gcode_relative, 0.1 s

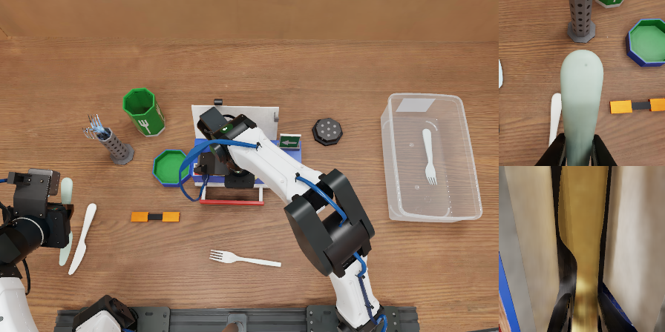R 334 -9 43, 5 -6 -100, 100 -2 5, 17. L 212 323 212, 57 -6 -82, -9 -100 0, 17. Camera 53 -32 861, 35 1 -94, -1 -100 -1

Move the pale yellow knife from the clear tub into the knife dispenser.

T1 G91 G1 X0.0 Y0.0 Z0.0 A0.0 B0.0 C0.0 S10.5
T2 G91 G1 X0.0 Y0.0 Z0.0 A0.0 B0.0 C0.0 S10.0
